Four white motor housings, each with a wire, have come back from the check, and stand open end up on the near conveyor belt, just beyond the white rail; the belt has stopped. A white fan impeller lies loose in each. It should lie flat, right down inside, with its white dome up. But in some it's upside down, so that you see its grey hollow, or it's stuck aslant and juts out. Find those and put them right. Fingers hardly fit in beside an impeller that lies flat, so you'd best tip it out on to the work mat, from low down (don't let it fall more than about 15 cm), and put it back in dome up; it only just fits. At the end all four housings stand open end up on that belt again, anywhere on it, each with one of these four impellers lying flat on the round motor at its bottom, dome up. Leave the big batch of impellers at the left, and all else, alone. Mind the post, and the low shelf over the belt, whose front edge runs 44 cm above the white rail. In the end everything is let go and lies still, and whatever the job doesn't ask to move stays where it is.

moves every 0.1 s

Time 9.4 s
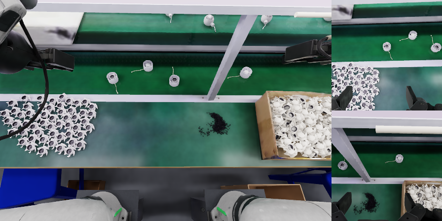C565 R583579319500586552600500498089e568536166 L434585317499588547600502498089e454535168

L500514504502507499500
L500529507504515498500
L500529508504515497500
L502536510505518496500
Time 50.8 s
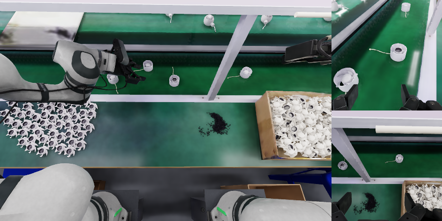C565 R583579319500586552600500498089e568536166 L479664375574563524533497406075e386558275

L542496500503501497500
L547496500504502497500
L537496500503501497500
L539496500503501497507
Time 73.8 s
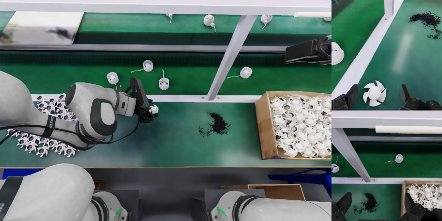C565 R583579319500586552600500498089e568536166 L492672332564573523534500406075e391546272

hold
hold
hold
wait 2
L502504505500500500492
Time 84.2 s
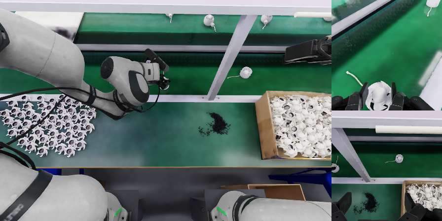C565 R583579319500586552600500498089e568536166 L505672372553573542563499422043e416551295

L500504501
L500503501
hold
hold
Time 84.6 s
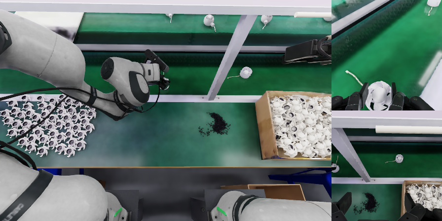C565 R583579319500586552600500498089e568536166 L505673372553573542563499422043e416551295

hold
hold
L500500500501501500526
L500499500501501500526
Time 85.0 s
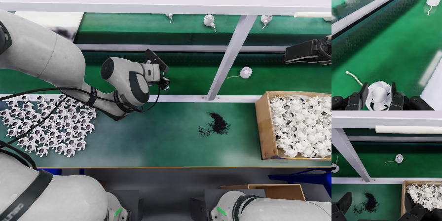C565 R583579319500586552600500498089e568536166 L505673372553573542562500422046e415552295

L500499500501501500526
L500499500500500500518
L500499500500500499509
hold
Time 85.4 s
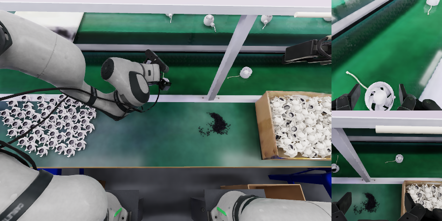C565 R583579319500586552600500498089e568536166 L505673372553573542562500421068e415552295

hold
hold
hold
hold
hold
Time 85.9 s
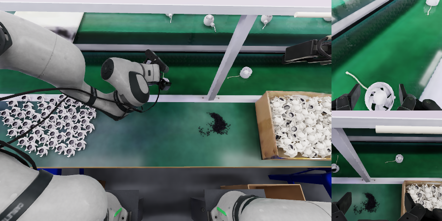C565 R583579319500586552600500498089e568536166 L505673372554573542562500421068e415552295

hold
L498486496
L496473494
L486467485500500500507
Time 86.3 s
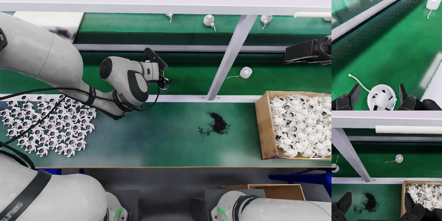C565 R583579319500586552600500498089e568536166 L505670373555571544562500422070e413551294

L474467474499501501507
L472476471498501502505
L470483467497501503508
L473489466496502503508
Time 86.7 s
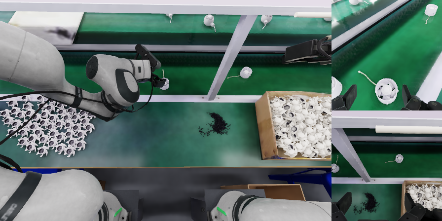C565 R583579319500586552600500498089e568536166 L497662370555570546563501422081e406546286

L477491468496502503505
L482494472496502503500
L484495475496502503500
L488497477496502503500
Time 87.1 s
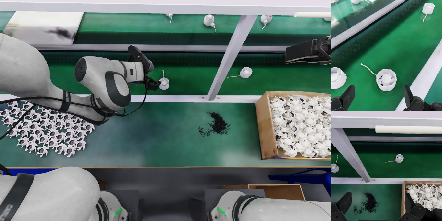C565 R583579319500586552600500498089e568536166 L492660365555570545563501422084e402543281

L489497479496502503500
L490498480496502503500
L490499481497501502500
L492500483497501502500
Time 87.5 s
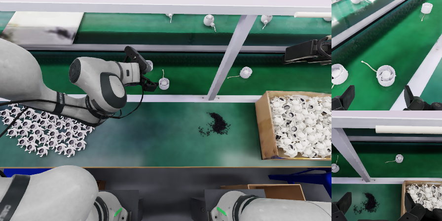C565 R583579319500586552600500498089e568536166 L489658362555570545563501422084e400541277

L493501484497501502505
L493500484497501502505
L494500486497502503500
L495501487497502503500
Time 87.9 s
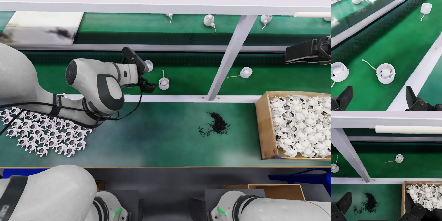C565 R583579319500586552600500498089e568536166 L488657361555570545563501422089e399541275

L497502488496502503500
L498503488496502503500
L498503489496501503500
L498504489496501503500
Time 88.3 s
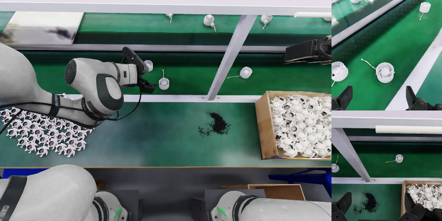C565 R583579319500586552600500498089e568536166 L488657360555571544562501422089e399540274

L497503491497501502500
L497502493
L498501497
hold
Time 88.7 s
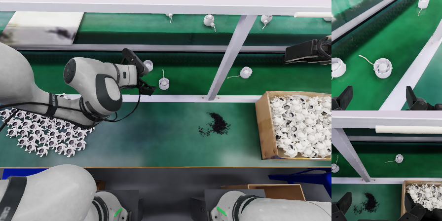C565 R583579319500586552600500498089e568536166 L487658358554573542561500421089e401537273

hold
hold
hold
hold
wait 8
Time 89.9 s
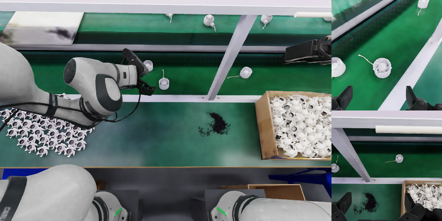C565 R583579319500586552600500498089e568536166 L487658358554573542561500421089e401537273

hold
hold
hold
hold
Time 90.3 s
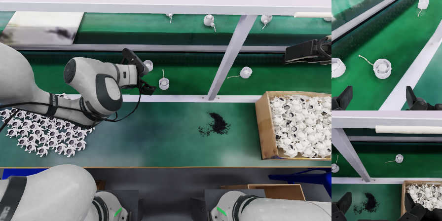C565 R583579319500586552600500498089e568536166 L487658358554573542562499421089e400538273

hold
hold
hold
hold
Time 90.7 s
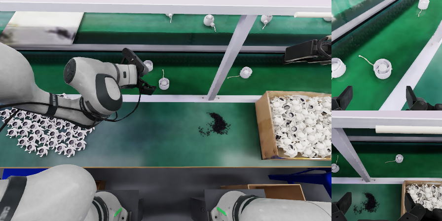C565 R583579319500586552600500498089e568536166 L487658358554573542562500421089e400538273

done
